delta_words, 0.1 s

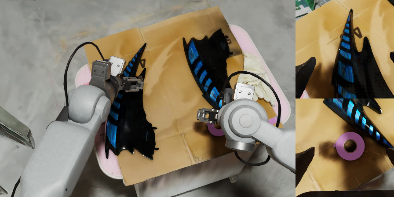R 208 951 435, 6 92 40, 98 2 -18, 100. L -68 951 589, 23 69 69, 96 -2 -29, 100. Camera 1039, 0 88 47, 100 0 0

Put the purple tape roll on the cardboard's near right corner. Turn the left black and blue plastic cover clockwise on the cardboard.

R down 4 cw 1 L right 2 down 7 away 5 tipnear 1 cw 1 tipleft 1
